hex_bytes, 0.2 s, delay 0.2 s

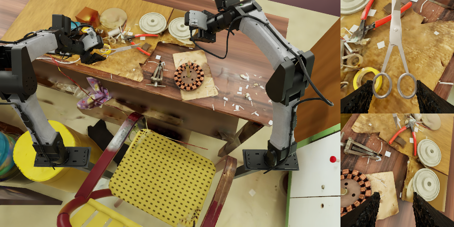R 92 694 602, -61 75 26, 2 -31 95, 44. L -296 819 604, 65 70 29, 28 13 -95, 56. Camera 888, 1 93 36, 100 -1 0

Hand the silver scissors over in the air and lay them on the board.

80080080080080080086F7B18208417D57EF7D1D53
